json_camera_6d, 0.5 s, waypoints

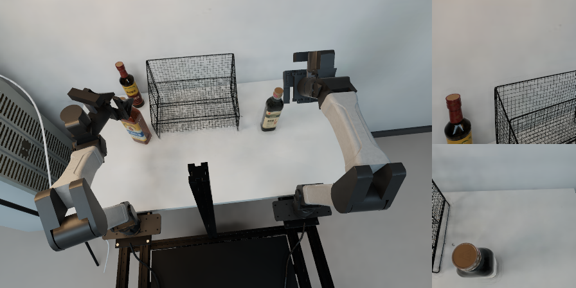R 275 -157 811, -3 -28 96, 100 -7 1, 74. L -328 -159 818, 32 -84 45, 95 28 -16, 73. Camera 893, -2 -49 -87
{"right": {"position": [0.275, -0.157, 0.811], "rotation": [-0.067, -0.958, -0.279, 0.997, -0.074, 0.013], "gripper": 0.074}, "left": {"position": [-0.328, -0.159, 0.818], "rotation": [-0.010, -0.474, -0.880, 0.948, 0.276, -0.159], "gripper": 0.073}}

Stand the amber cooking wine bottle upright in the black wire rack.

{"right": {"position": [0.275, -0.157, 0.811], "rotation": [-0.067, -0.958, -0.279, 0.997, -0.074, 0.013], "gripper": 0.074}, "left": {"position": [-0.327, -0.149, 0.831], "rotation": [-0.033, -0.504, -0.863, 0.946, 0.262, -0.190], "gripper": 0.073}}
